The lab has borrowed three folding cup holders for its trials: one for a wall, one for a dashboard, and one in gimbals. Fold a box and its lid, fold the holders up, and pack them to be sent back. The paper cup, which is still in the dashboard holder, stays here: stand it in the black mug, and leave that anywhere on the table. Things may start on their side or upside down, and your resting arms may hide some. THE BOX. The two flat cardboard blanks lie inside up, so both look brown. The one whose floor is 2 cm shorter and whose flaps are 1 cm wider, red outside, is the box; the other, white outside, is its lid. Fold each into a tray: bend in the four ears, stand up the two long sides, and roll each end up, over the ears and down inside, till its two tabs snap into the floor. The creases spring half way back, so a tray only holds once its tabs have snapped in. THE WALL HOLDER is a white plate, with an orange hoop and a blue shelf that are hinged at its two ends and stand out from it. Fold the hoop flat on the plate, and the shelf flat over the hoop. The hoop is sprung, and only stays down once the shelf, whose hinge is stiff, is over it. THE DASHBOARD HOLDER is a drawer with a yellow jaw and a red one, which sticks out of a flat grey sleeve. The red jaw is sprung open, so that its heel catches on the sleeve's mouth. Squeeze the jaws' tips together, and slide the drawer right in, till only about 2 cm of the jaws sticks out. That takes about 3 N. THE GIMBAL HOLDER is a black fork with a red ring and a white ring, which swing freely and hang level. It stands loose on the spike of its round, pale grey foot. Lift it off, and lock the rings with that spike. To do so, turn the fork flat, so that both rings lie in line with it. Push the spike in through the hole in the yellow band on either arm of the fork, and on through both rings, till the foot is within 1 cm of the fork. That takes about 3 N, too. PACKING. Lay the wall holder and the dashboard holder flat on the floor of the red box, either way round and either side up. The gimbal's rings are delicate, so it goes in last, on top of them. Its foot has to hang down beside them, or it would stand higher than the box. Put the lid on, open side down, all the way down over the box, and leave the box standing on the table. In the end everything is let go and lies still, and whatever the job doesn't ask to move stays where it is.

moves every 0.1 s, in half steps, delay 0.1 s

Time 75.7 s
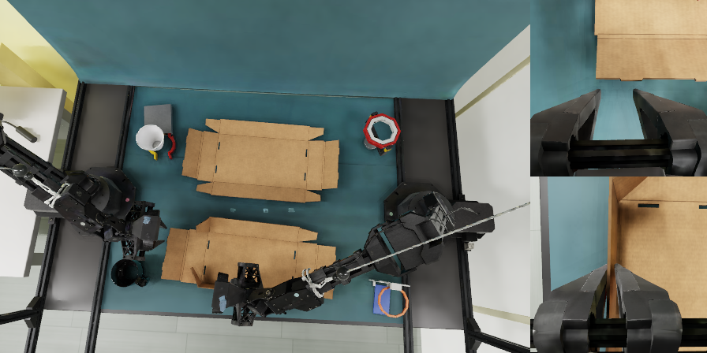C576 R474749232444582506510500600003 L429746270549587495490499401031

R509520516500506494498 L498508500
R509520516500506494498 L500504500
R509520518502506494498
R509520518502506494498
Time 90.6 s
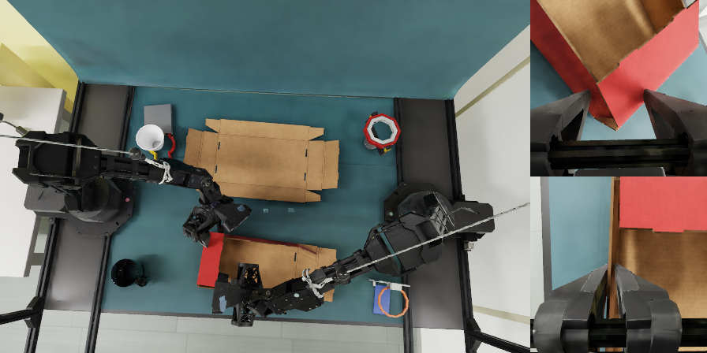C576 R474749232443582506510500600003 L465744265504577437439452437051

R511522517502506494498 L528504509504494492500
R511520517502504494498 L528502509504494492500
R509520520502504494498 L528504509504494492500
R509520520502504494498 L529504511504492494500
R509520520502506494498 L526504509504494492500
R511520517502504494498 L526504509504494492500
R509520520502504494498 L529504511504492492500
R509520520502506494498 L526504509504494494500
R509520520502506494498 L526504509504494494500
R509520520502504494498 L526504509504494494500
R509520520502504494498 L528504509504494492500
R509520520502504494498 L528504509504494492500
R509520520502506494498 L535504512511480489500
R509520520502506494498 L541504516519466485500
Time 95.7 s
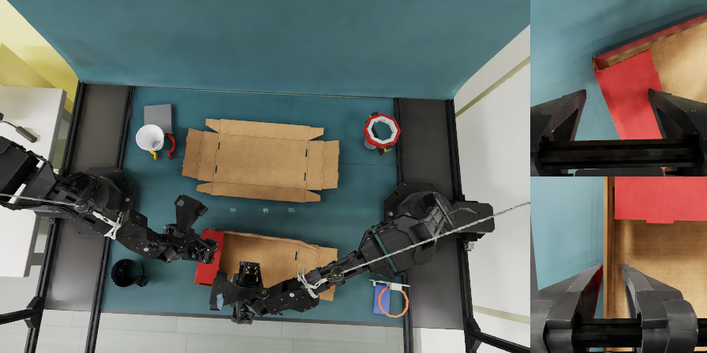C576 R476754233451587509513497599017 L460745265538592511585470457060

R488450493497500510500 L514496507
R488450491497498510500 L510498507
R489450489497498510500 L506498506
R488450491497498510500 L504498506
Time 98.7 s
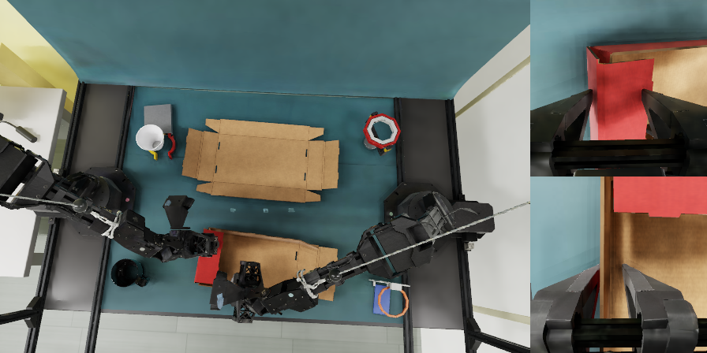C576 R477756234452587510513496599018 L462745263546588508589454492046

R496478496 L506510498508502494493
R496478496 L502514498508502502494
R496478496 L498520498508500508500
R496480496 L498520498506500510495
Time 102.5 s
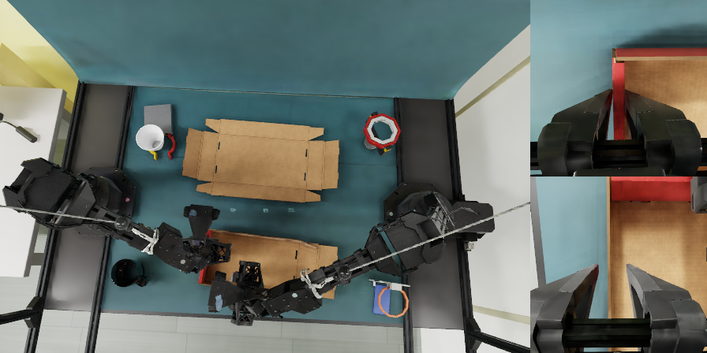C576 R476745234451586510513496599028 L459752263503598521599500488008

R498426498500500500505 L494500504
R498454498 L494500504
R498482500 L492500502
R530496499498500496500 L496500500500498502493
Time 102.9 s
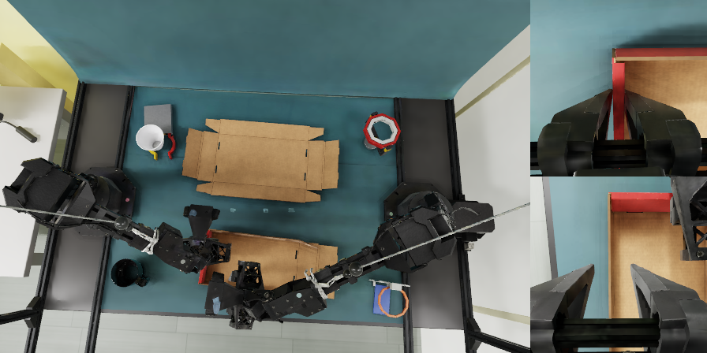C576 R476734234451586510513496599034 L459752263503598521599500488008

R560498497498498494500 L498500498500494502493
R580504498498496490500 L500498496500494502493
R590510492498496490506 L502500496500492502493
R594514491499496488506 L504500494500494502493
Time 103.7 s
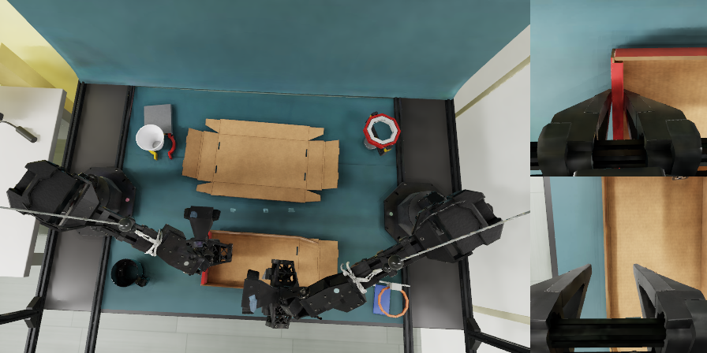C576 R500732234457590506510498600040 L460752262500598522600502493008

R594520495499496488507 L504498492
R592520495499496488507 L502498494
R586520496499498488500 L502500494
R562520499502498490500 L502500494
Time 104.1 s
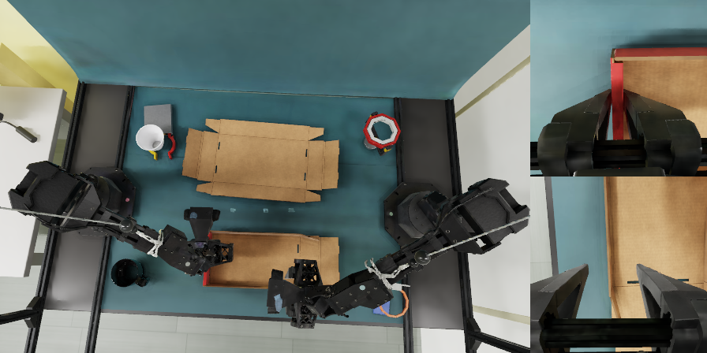C576 R515732233461592503507500600046 L460752262500598522600501495008

R556522499502498490500 L502498494
R550522502502498490500 L502498494
R550524500502498490500 L500498496
R544522500503498490500 L500498496
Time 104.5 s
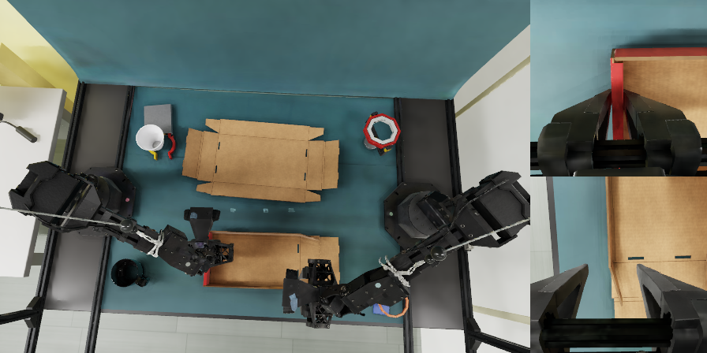C576 R523732233463593501506501600046 L460752262500598522600501496008

R538522500503498490500 L500498496
R534524500504500492500 L500498494
R530522501504500492500 L500500496
R528522501504498492500 L500498494
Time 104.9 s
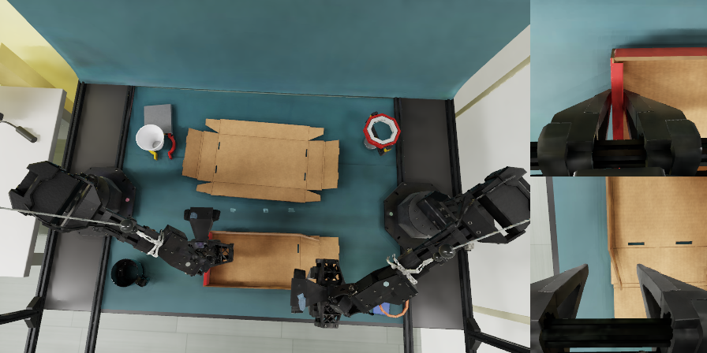C576 R528732233465594501506501600046 L460752262500598522600501496008

R528522501504498492500 L500498496
R528522501504498492500 L500500496
R522524501504498494500 L500498496
R516524501504500494500 L500498496
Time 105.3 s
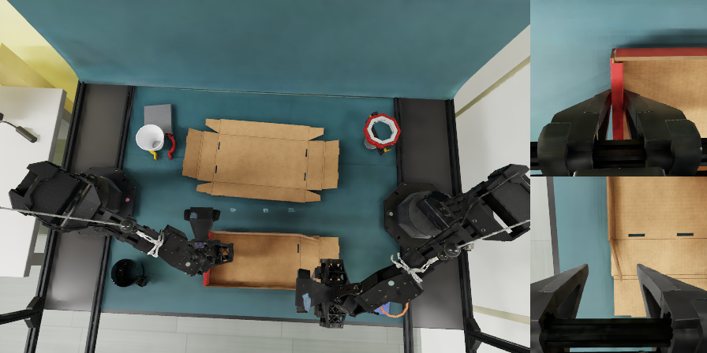C576 R531732233466594500505502600046 L460752262500598522600501496008

R512524501504500494500 L500498496
R510522502504500494500 L500498494
R510522500504500494500 L500498496
R510522502506500494500 L500498496
R510522502506500494500
R510522500504500494500
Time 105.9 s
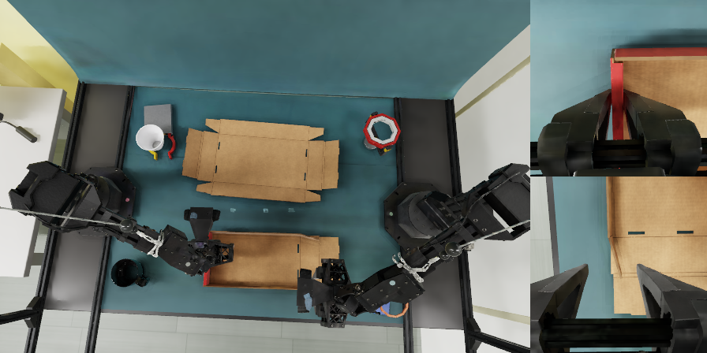C576 R531732233466594500505502600046 L460752261500598521600501496008

R508522500504500494500
R508522502504500494500
R510522502504500494500
R508522502504500494500
R508522502504500494500
R508522502504500494500
R508522500504498494500
R506546500504498494500
R504572498504496496500
R506598502506496494500
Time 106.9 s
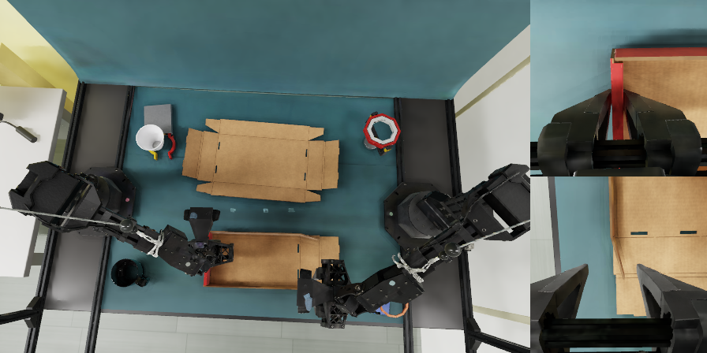C576 R531734232465594499505503600046 L460752261500598521600501496008

R506608508506498494500
R510590509508500492500
R508564542506500492500
R505544570506500492500
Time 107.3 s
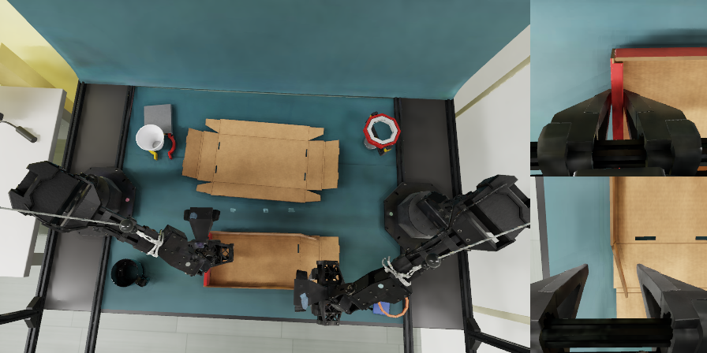C576 R530745232465594499503502600046 L460752261500598521600501496008

R503534566506502494500
R501524554504502494500
R502522544504500494500
R498522548504502494500
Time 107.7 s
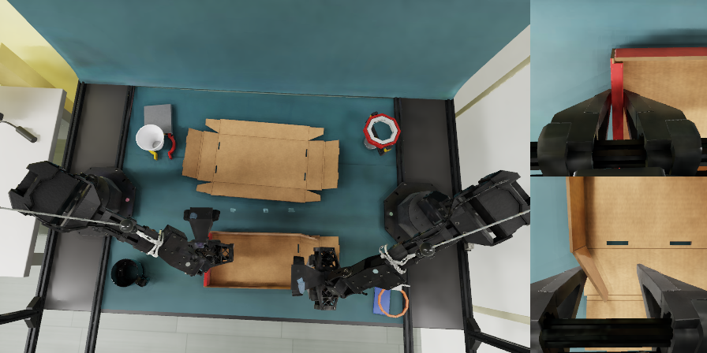C576 R529748241466594499502501600047 L460752261500598521600501497008

R496522550504504494500
R520486549504502492500
R546452548504502492500
R541464560502502494500
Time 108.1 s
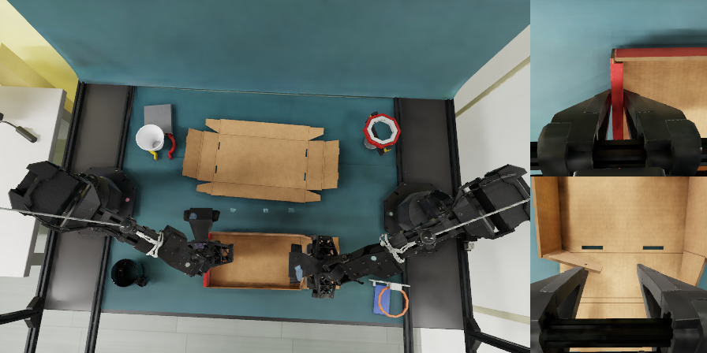C576 R529744248465594500503501600047 L460752261500598521600501496008

R528498577502502492500
R514520589502504490500
R513526591502504490500
R511554556502504492500
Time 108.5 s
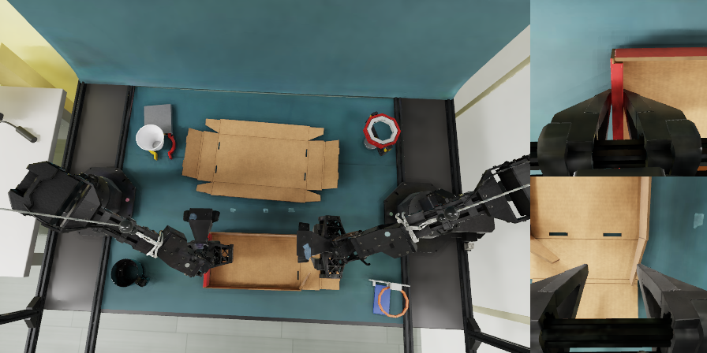C576 R532738261465594500502501600047 L460752261500598521600501496008

R511584519502504492500
R512584497502500490500
R510562467502498490500
R507542440502498490500
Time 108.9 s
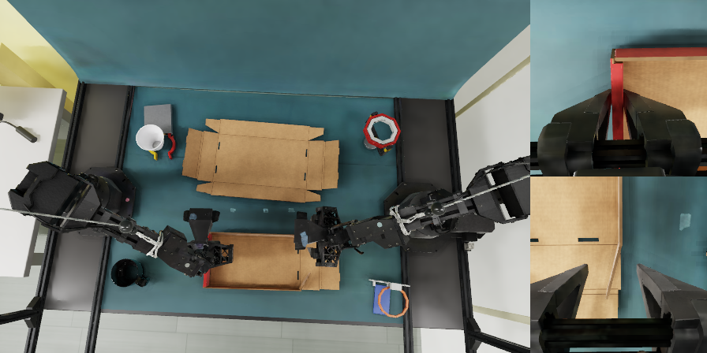C576 R531746265465594501505501600047 L460752261500598521600501496008

R507532444502496492500
R500526454504496492500
R492524464504500492500
R488520461504500494500
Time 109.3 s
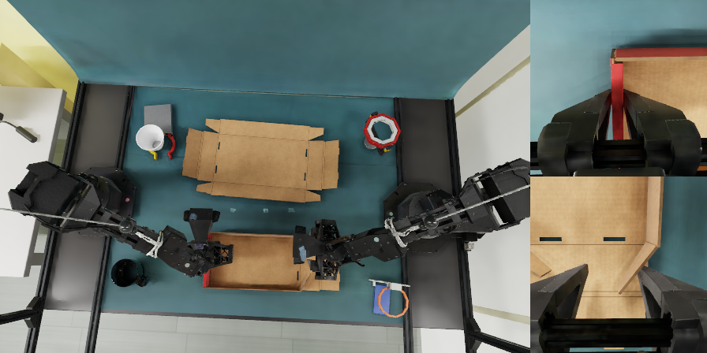C576 R530748257466594500504501600047 L460752261500598521600501496008

R490520458504498494500
R519510471502498498500
R545498486502498502500
R564488499504498504493
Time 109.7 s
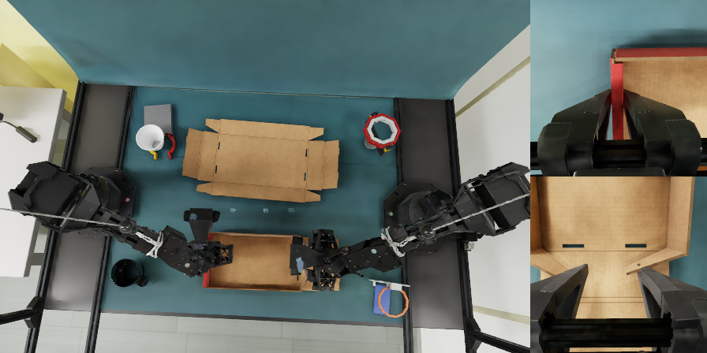C576 R529747251465594500504501600047 L460752261500598521600501496008

R572488504504498504493
R577502520506498504491
R578518532506498504494
R572524536506498502500
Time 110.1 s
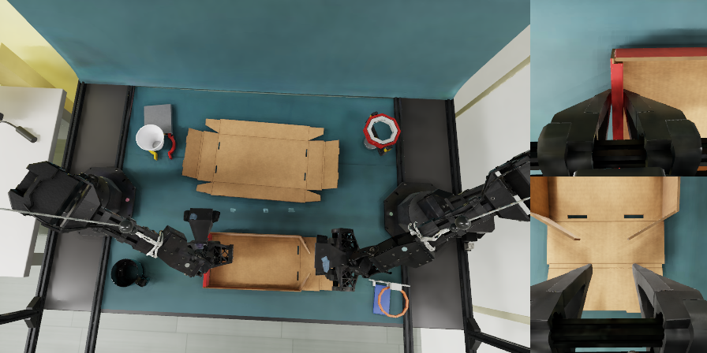C576 R540741252457590500504502600037 L460752261500598521600501496008

R549526528506498498500
R543524522506498498495
R541526522506500498495
R543526520506498498500
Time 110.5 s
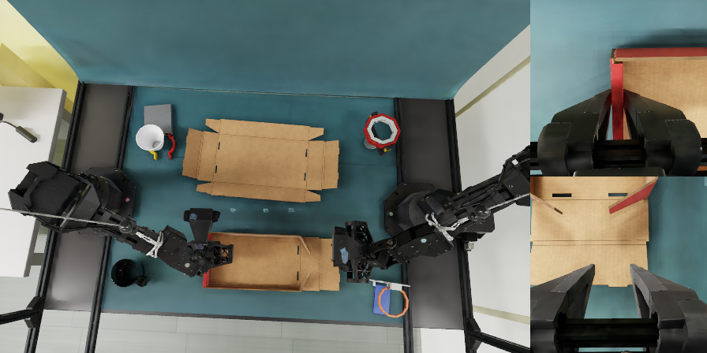C576 R547741256453588500505503600032 L460752261500598521600501496008

R539526520506498496500
R533526516508498494500
R529526517508500494500
R529528515508498494500
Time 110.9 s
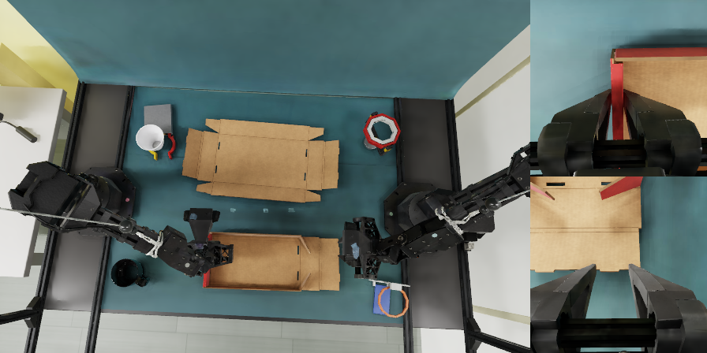C576 R551741259450587500504503600031 L460752261500598521600501496008

R529526515506498494500
R529526515506500494500
R525526511508500492500
R518526509508498492500
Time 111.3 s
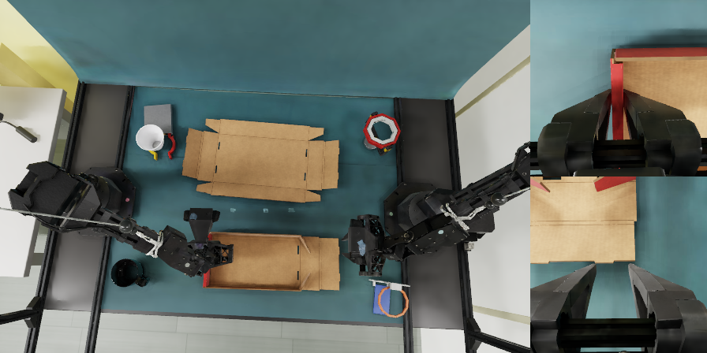C576 R554741260449586499504503600031 L460752261500598521600501496008

R516526509507498490500
R514526509507500490500
R512526509507500490500
R512526509508500492500
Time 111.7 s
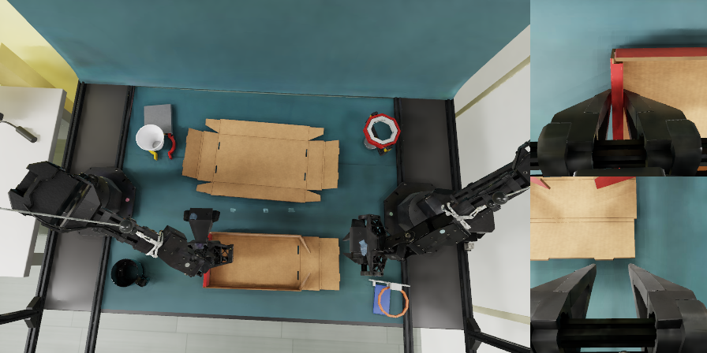C576 R555741260449586499504503600031 L460752261500598521600501496008

R512526507508500492500
R512526507507500490500
R514526507507500490500
R512526507507500490500
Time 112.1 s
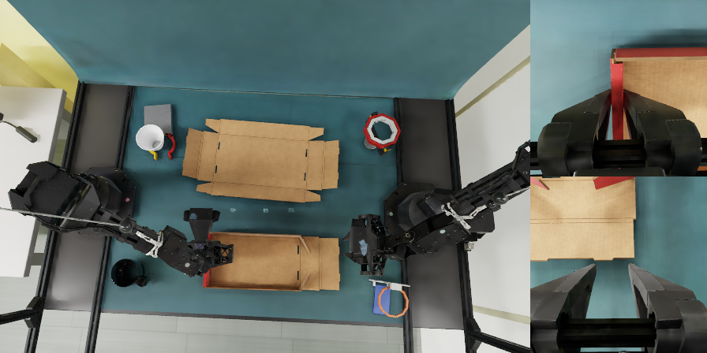C576 R555741260448586500504503600031 L460752261500598521600501496008

R512526507507498490500
R512526507507498490500
R512524507508500492500
R512524507508500492500
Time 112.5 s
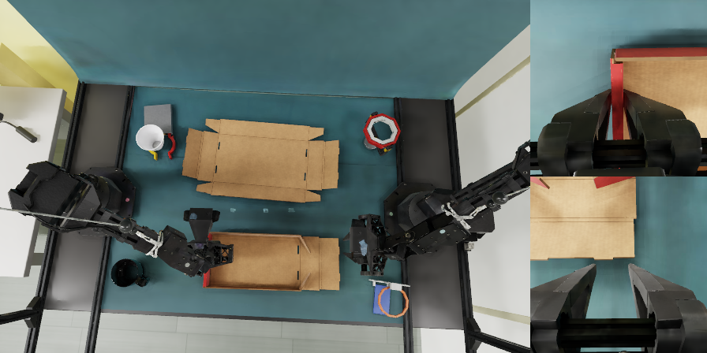C576 R555741260448586499504503600031 L460752261500598521600501496008

R512526507507500490500
R512526507507498490500
R512526507507500490500
R510546505508498492500
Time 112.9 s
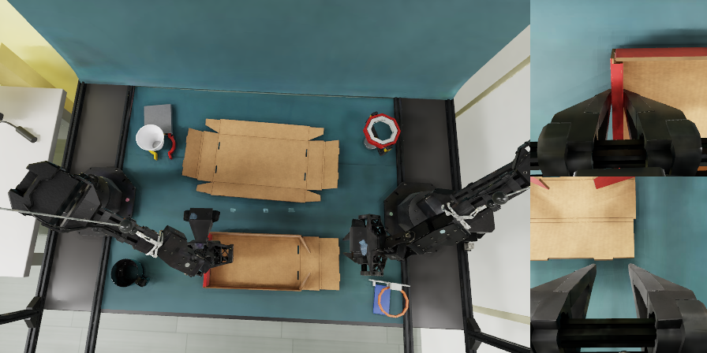C576 R555741260448586499504503600031 L460752261500598521600501496008

R508566506508498496500
R510582507508498496500
R514586507510494496500
R502564508510492494500
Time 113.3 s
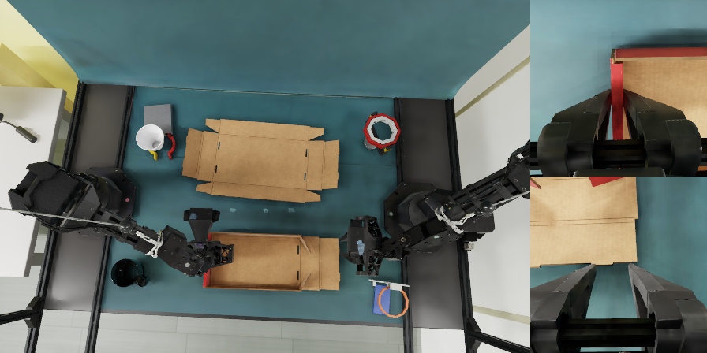C576 R553748260446584500507505600031 L460752261500598521600501496008

R488540509512490491500
R487510513509496490500
R485484513508502492500
R480468509504504492500
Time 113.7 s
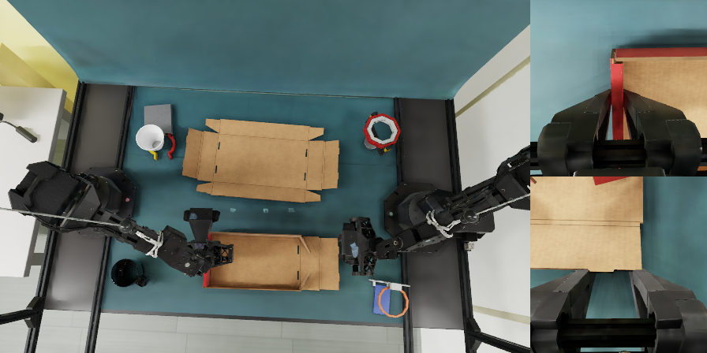C576 R551751260446584499501501600031 L460752261500598521600501496008

R476464507502506492500
R477480483503502486500
R478496459507496480500
R479506443509488478500
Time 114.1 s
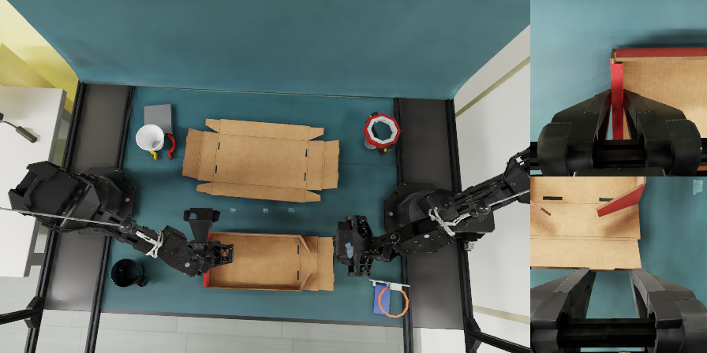C576 R546742259448585500501500600031 L460752261500598521600501496008

R481512435509486476500
R482526455515498483505
R483540477523508489505
R482548491530512493508
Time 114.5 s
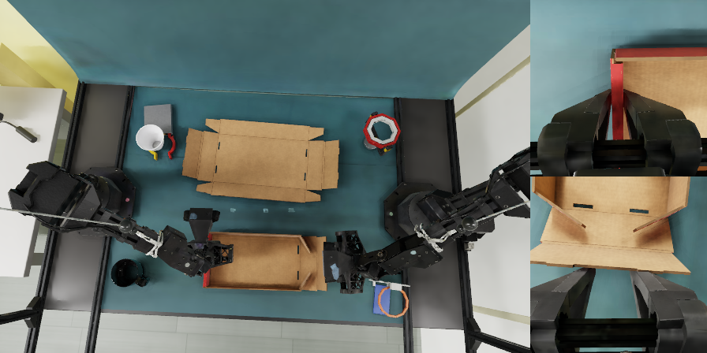C576 R541742250455589503497495600033 L460752261500598521600501496008

R480548497532512494506
R478540499536510496508
R478530501538508496505
R478524503538508496507
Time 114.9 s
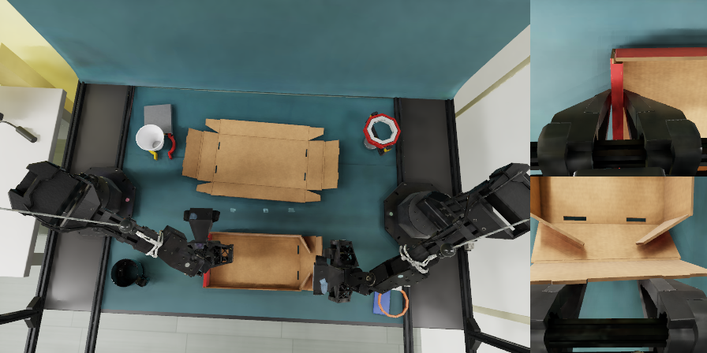C576 R537746249457588521505480598043 L460752261500598521600501496008

R478522503536510498505
R478514505538512496508
R480508505540516496506
R484504505538518496508
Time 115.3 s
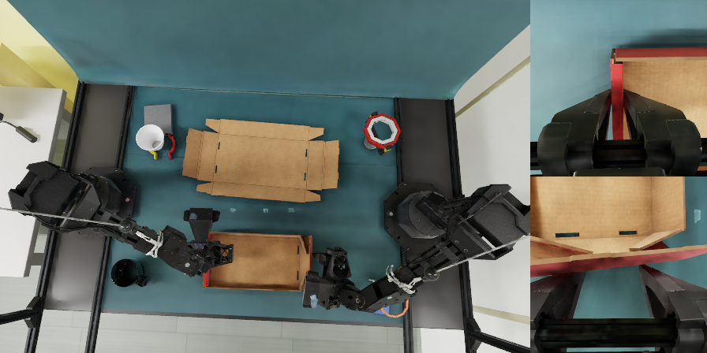C576 R532747249459582540511461591052 L460752261500598521600501496008

R488504503534516496505
R492508504528512495500
R492508506522500495500
R490508506522488495500
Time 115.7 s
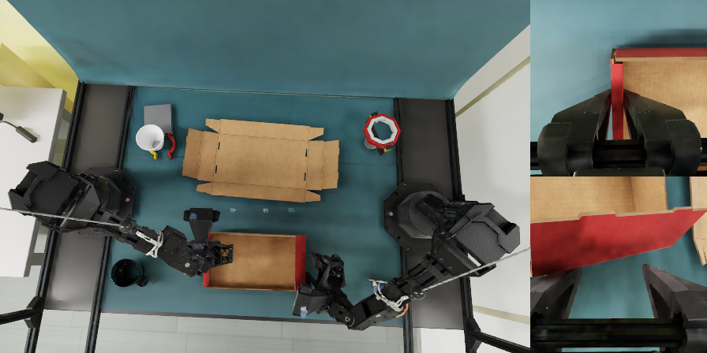C576 R530745249464575555518447583058 L460752261500598521600501496008

R490508504522482497500
R488508505522480497500
R494510504516486495500
R502514504512494495500
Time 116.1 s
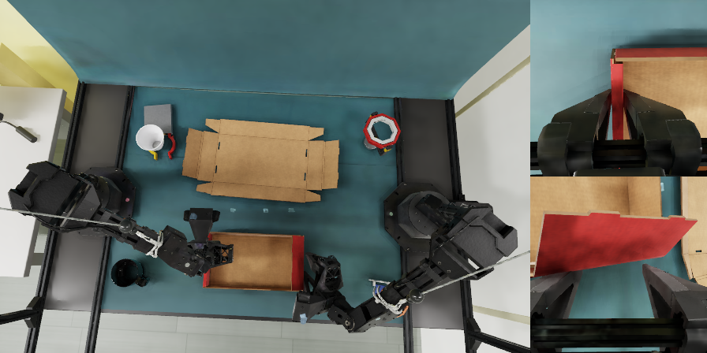C576 R527743249459570558510441580058 L460752261500598521600501496008

R504516506510498496500
R504518506508500498500
R504516506508500498500
R504518506508500498500
R504518506508500498500
R504516506508500498500
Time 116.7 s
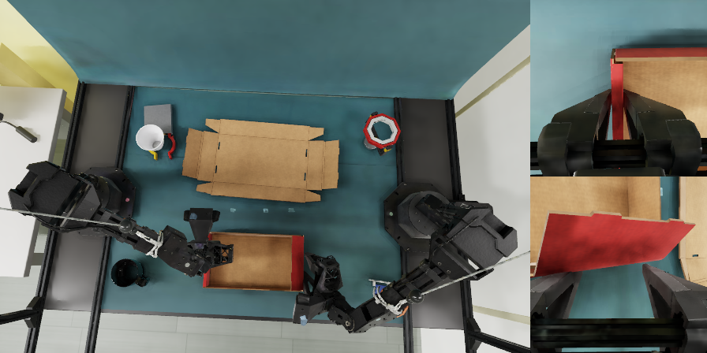C576 R527743249458570558509439579058 L460752261500598521600501496008

R506516506508500496500
R506518506506500496500
R506518506506500496500
R506516506508500496500
R506516508508500496500
R506516506508500496500
R500516508508484494500
R496516508512468491500
R494516508511458489500
R494514508511456489500
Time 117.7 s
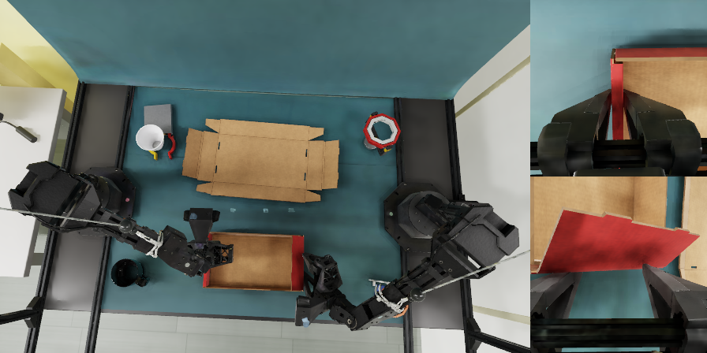C576 R526744248453569554497437578058 L460752261500598521600501496008

R495512510509456490500
R493512514511458489500
R495514516511458485500
R497518516511460481500
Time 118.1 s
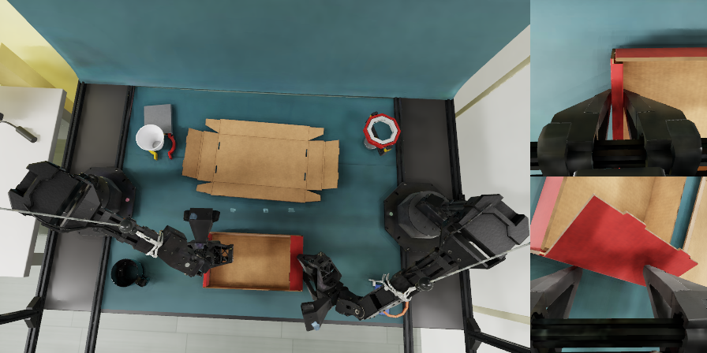C576 R524743248442570541473435571058 L460752261500598521600501496008

R497520516509460482495
R497522516509462482495
R499524516509462480495
R499524514509462480500
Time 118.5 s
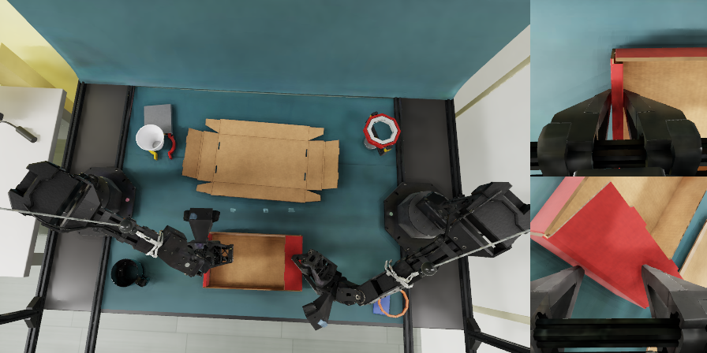C576 R522743248439574528450436558054 L460752261500598521600501496008

R501524516509466482495
R503526518509468484500
R503526518507470484494
R503526520507472484500
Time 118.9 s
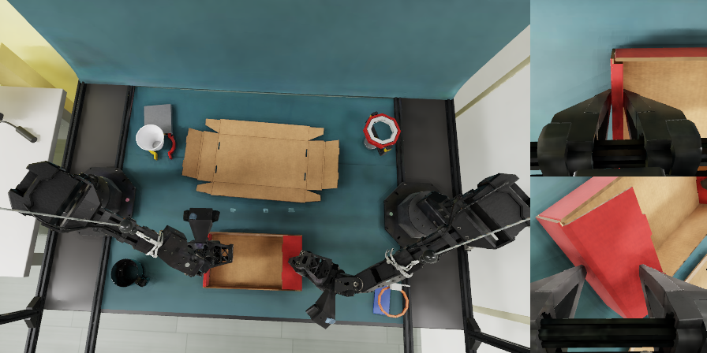C576 R521744247439578516432439540049 L460752261500598521600501496008

R503526520507472484494
R501528522507472484500
R501528522507472484494
R501528524505474484500
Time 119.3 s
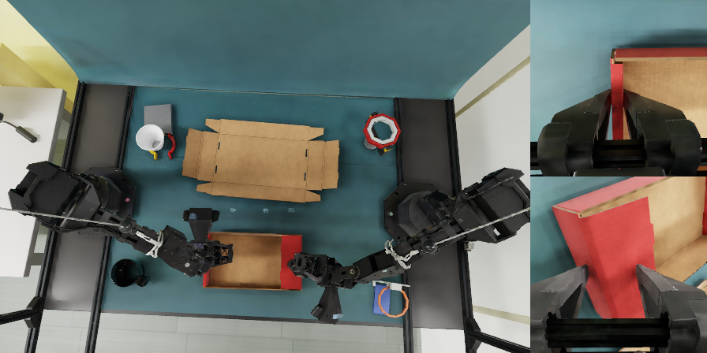C576 R521744247442581505421442521043 L460752261499598521600502496008

R499530526505476484494
R499528526505476482500
R499534526501488482495 L504500500
R499538524497502482500
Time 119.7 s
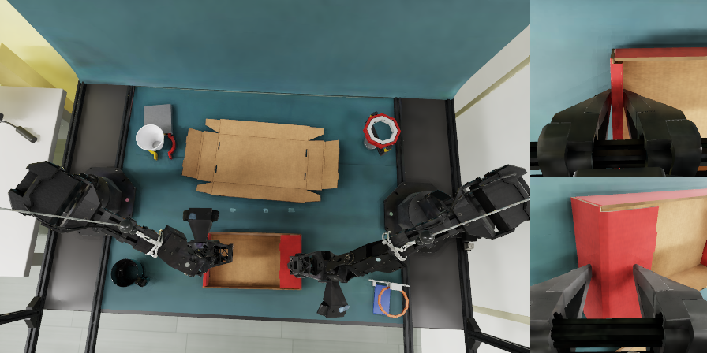C576 R521745247447585496415447500038 L460752261499598521600502497008

R497540520495506482500
R499544520495506482500
R501542518495506476490
R505540516494506468490
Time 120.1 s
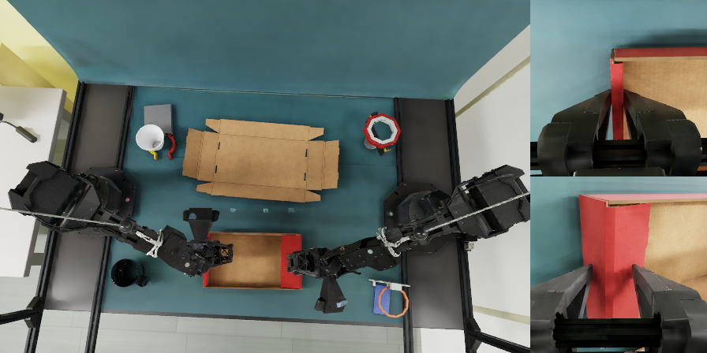C576 R521748248454588492412453499035 L460752261499598521600501496008

R507540516494508464487
R505540514494508462491
R509538514498508458485
R511532513500508456488
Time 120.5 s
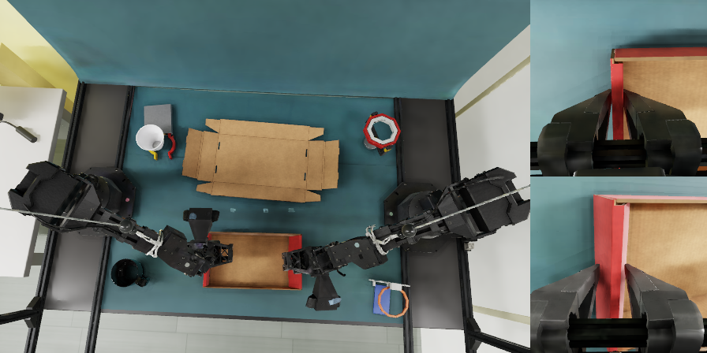C576 R523750248470595489405470500020 L460752261500598521600501496008

R513530513500506454487
R515530513500504452489
R511528511500504466487
R509528514503504480489
